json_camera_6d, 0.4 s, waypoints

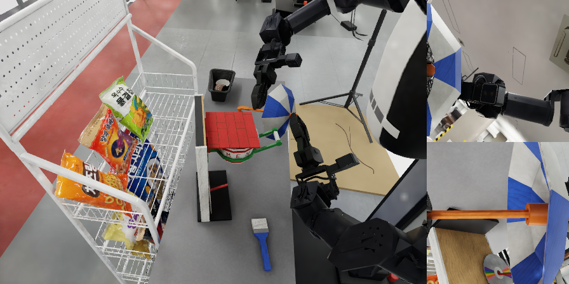R 156 -127 976, -30 91 -27, -57 -40 -72, 8. L 264 -81 865, -18 -91 37, 67 16 73, 15. Camera 763, -1 -70 -71
{"right": {"position": [0.156, -0.127, 0.976], "rotation": [0.765, 0.058, -0.641, -0.570, -0.401, -0.717], "gripper": 0.008}, "left": {"position": [0.264, -0.081, 0.865], "rotation": [0.724, -0.378, -0.578, 0.665, 0.159, 0.730], "gripper": 0.015}}

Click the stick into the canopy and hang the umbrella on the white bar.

{"right": {"position": [0.168, -0.121, 0.966], "rotation": [0.772, 0.031, -0.635, -0.573, -0.397, -0.716], "gripper": 0.000}, "left": {"position": [0.264, -0.080, 0.865], "rotation": [0.720, -0.384, -0.578, 0.667, 0.158, 0.728], "gripper": 0.000}}
